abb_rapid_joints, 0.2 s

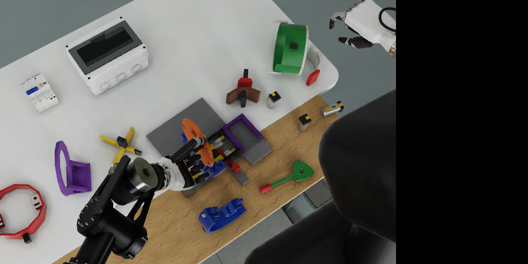R joints -13 -65 80 98 -100 -15 -5, 437 -396 265, 31 59 -74, 78 30 56, 30, tips -112 113 151, -125 167 165, -106 114 121, -122 112 104, -143 110 95. L joints -53 30 -28 -94 -23 33 44, 370 18 242, 44 -90 -1, 10 6 -99, 13, tips 48 118 186, 51 168 196, 52 125 145, 71 130 131, 93 133 126. Camera 27 244 1173, 36 -22 -91, -52 -85 0
T_ROB_R: MoveAbsJ [-13.4,-64.7,80.0,98.0,-100.0,-14.7,-4.5], vmax, fine, tool0;
T_ROB_R: g_MoveTo 29.6;
T_ROB_R: Set_thumb [-111.5,113.5,151.3];
T_ROB_R: Set_index [-124.5,167.2,165.3];
T_ROB_R: Set_middle [-106.3,114.0,121.1];
T_ROB_R: Set_ring [-122.0,112.1,104.1];
T_ROB_R: Set_little [-143.3,110.0,95.2];
T_ROB_L: MoveAbsJ [-52.9,30.0,-27.6,-93.5,-23.3,33.4,44.0], vmax, fine, tool0;
T_ROB_L: g_MoveTo 12.8;
T_ROB_L: Set_thumb [48.4,118.2,186.0];
T_ROB_L: Set_index [51.4,168.0,196.4];
T_ROB_L: Set_middle [52.4,124.8,144.7];
T_ROB_L: Set_ring [70.6,129.6,131.2];
T_ROB_L: Set_little [92.7,133.1,125.7];

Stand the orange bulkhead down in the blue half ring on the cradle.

T_ROB_R: g_MoveTo 35.3;
T_ROB_R: Set_thumb [-111.4,113.9,151.2];
T_ROB_R: Set_index [-124.4,166.6,165.4];
T_ROB_L: MoveAbsJ [-52.6,26.7,-28.5,-89.6,-27.8,35.1,43.0], vmax, fine, tool0;
T_ROB_L: g_MoveTo 0.0;
T_ROB_L: Set_index [51.4,167.8,196.4];
